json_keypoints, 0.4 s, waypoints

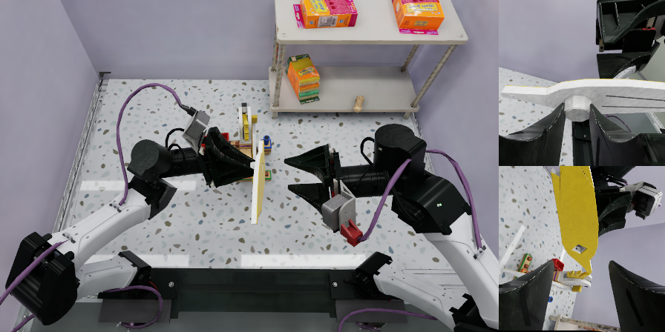R 136 -69 386, 2 97 -23, 44 20 87, 59. L 174 9 347, 1 -97 24, -92 9 38, 27. Camera -170 15 961, 49 0 -87, 0 -100 1
{"right": {"points": [133.0, -185.4, 413.1, 117.9, -76.4, 350.8, 153.1, -60.8, 420.3]}, "left": {"points": [173.6, 125.7, 318.1, 152.5, 11.3, 356.0, 196.1, 7.1, 338.0]}}

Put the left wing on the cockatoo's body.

{"right": {"points": [215.1, -171.3, 314.2, 231.8, -79.6, 229.1, 284.3, -69.4, 286.5]}, "left": {"points": [209.8, 216.2, 328.4, 204.8, 96.6, 342.0, 224.7, 97.7, 343.9]}}
